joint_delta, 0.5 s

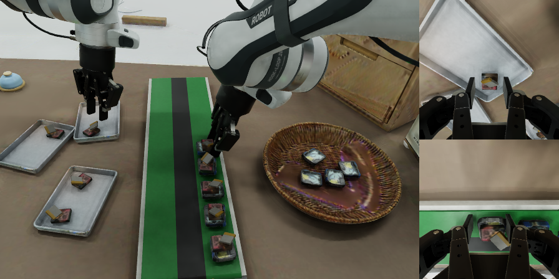R joints 5 20 21 -116 14 139 101, 537 -46 38, -2 30 -95, -100 -9 -1, 47. L joints -21 34 4 -83 1 103 20, 633 232 48, -20 14 -97, -57 -82 0, 40. Camera 6 -17 516, 75 -3 -66, -1 -100 3

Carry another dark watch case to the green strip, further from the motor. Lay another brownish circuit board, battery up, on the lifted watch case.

R479458503509513438467504 L500500500500500500502501
